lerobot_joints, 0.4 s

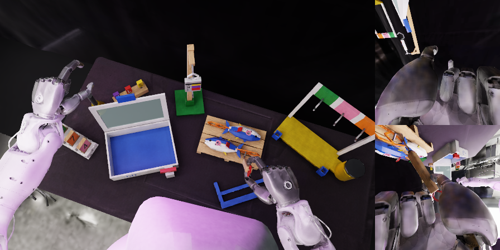R joints 4 -55 68 121 -124 -9 0, 389 -102 181, 36 65 -67, -88 1 -47, 17, tips -48 -81 193, -46 -107 194, -27 -77 97, -7 -80 91, 11 -88 81. L joints -11 -63 101 97 -98 -38 12, 484 431 311, 87 -35 -34, 48 49 73, 49, tips -53 66 196, -52 125 196, -27 77 97, -6 80 92, 12 87 83. Camera 179 28 1032, 32 10 -94, 28 -96 0
{"right_j1.pos": 3.6, "right_j2.pos": -55.1, "right_j3.pos": 67.7, "right_j4.pos": 120.7, "right_j5.pos": -123.5, "right_j6.pos": -8.9, "right_j7.pos": 0.1, "right_grip.pos": 18, "right_thumb_x.pos": -47.6, "right_thumb_y.pos": -80.8, "right_thumb_z.pos": 193.3, "right_index_x.pos": -45.5, "right_index_y.pos": -106.9, "right_index_z.pos": 194.2, "right_middle_x.pos": -27.1, "right_middle_y.pos": -77.3, "right_middle_z.pos": 96.5, "right_ring_x.pos": -6.6, "right_ring_y.pos": -80.0, "right_ring_z.pos": 91.1, "right_little_x.pos": 11.0, "right_little_y.pos": -88.0, "right_little_z.pos": 80.9, "left_j1.pos": -11.5, "left_j2.pos": -62.9, "left_j3.pos": 100.6, "left_j4.pos": 96.7, "left_j5.pos": -97.5, "left_j6.pos": -37.9, "left_j7.pos": 12.1, "left_grip.pos": 51, "left_thumb_x.pos": -53.1, "left_thumb_y.pos": 66.2, "left_thumb_z.pos": 195.8, "left_index_x.pos": -52.1, "left_index_y.pos": 124.5, "left_index_z.pos": 196.3, "left_middle_x.pos": -27.3, "left_middle_y.pos": 77.2, "left_middle_z.pos": 97.1, "left_ring_x.pos": -6.4, "left_ring_y.pos": 80.2, "left_ring_z.pos": 92.2, "left_little_x.pos": 12.0, "left_little_y.pos": 87.3, "left_little_z.pos": 83.1}

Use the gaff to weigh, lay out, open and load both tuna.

{"right_j1.pos": 0.8, "right_j2.pos": -56.7, "right_j3.pos": 68.8, "right_j4.pos": 122.9, "right_j5.pos": -123.5, "right_j6.pos": -10.0, "right_j7.pos": -1.0, "right_grip.pos": 0, "right_thumb_x.pos": -47.6, "right_thumb_y.pos": -80.4, "right_thumb_z.pos": 193.5, "right_index_x.pos": -45.4, "right_index_y.pos": -106.7, "right_index_z.pos": 194.1, "right_middle_x.pos": -27.1, "right_middle_y.pos": -77.3, "right_middle_z.pos": 96.5, "right_ring_x.pos": -6.6, "right_ring_y.pos": -80.0, "right_ring_z.pos": 91.1, "right_little_x.pos": 11.0, "right_little_y.pos": -88.0, "right_little_z.pos": 80.9, "left_j1.pos": -11.5, "left_j2.pos": -62.9, "left_j3.pos": 100.6, "left_j4.pos": 96.7, "left_j5.pos": -97.5, "left_j6.pos": -37.9, "left_j7.pos": 12.1, "left_grip.pos": 52, "left_thumb_x.pos": -53.2, "left_thumb_y.pos": 66.4, "left_thumb_z.pos": 195.8, "left_index_x.pos": -51.8, "left_index_y.pos": 123.8, "left_index_z.pos": 196.2, "left_middle_x.pos": -27.3, "left_middle_y.pos": 77.1, "left_middle_z.pos": 97.1, "left_ring_x.pos": -6.4, "left_ring_y.pos": 80.2, "left_ring_z.pos": 92.2, "left_little_x.pos": 12.0, "left_little_y.pos": 87.3, "left_little_z.pos": 83.1}
